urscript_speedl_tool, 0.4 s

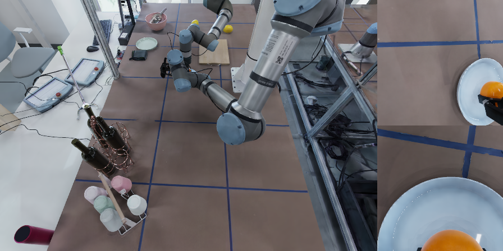R -28 963 1107, 0 100 1, -12 -1 99, 66. L -57 855 920, 6 90 42, 13 -43 90, 87. Camera 1001, -1 83 56, 100 1 0

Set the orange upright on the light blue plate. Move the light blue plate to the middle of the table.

speedl(in_tool([0.005, 0.002, 0.013, 0.00, 0.00, 0.00]), a=5) # right
rq_move(179) # right
speedl(in_tool([0.000, 0.000, 0.000, 0.00, 0.00, 0.00]), a=5) # left
rq_move(0) # left
